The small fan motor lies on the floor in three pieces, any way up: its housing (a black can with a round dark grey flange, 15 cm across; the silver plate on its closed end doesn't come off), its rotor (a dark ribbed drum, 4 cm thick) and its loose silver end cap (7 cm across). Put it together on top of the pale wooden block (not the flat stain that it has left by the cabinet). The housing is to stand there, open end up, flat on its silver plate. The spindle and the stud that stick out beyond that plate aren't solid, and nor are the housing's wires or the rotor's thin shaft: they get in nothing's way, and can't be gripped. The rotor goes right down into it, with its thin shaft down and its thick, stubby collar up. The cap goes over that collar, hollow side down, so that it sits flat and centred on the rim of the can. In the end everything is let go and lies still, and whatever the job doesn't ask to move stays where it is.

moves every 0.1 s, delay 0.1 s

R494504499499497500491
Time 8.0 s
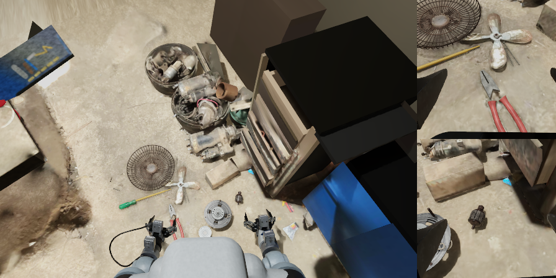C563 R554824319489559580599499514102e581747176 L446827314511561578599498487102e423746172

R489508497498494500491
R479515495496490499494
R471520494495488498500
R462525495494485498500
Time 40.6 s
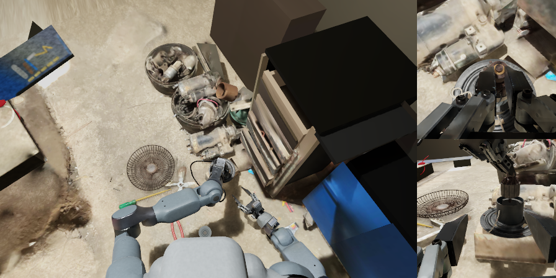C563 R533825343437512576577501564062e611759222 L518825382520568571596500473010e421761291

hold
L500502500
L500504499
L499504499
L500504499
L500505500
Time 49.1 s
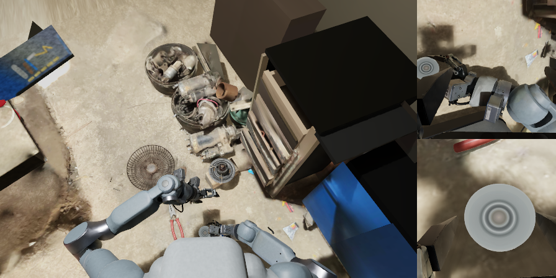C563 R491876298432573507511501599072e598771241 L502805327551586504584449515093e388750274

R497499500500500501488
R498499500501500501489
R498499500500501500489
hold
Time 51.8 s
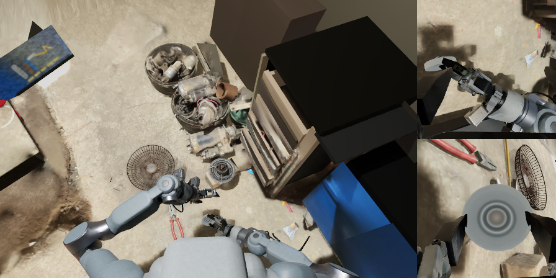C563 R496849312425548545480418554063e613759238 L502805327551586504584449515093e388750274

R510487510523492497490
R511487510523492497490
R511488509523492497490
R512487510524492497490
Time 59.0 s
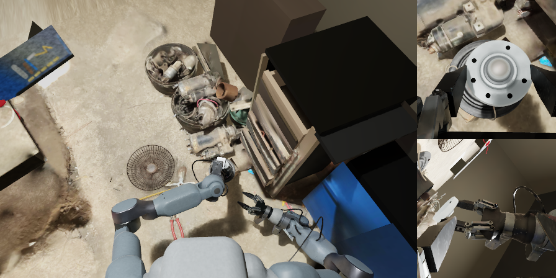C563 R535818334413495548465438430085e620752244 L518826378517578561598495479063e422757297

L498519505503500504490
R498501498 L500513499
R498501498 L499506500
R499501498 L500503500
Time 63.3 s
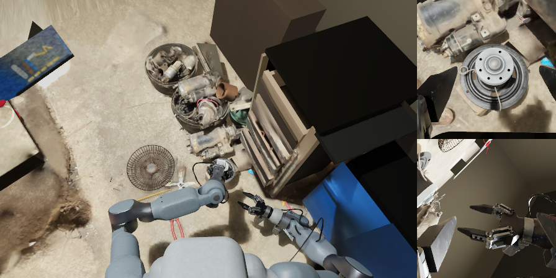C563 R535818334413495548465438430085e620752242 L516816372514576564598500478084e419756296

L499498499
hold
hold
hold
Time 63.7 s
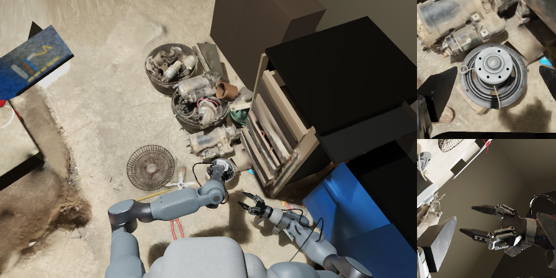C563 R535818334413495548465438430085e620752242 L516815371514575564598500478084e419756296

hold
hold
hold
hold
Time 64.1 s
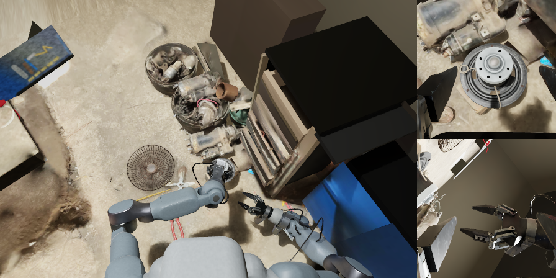C563 R535818334413495548465438430085e620752242 L515815371514576564598500478084e418756296

hold
hold
hold
hold
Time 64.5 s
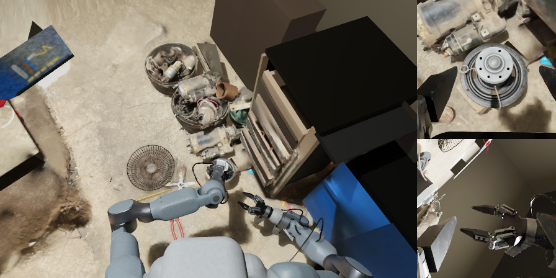C563 R535818334413495548465438430085e620752242 L515815371514576564598500478084e418756296

hold
hold
hold
hold
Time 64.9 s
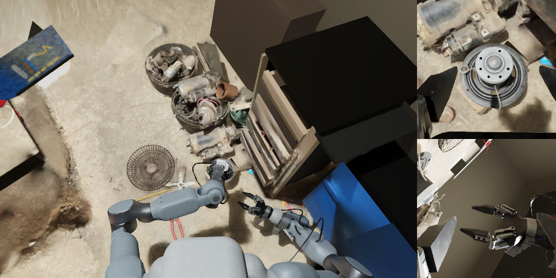C563 R535818334413495548465438430085e620752242 L515815371514576564598500478084e418756296

done
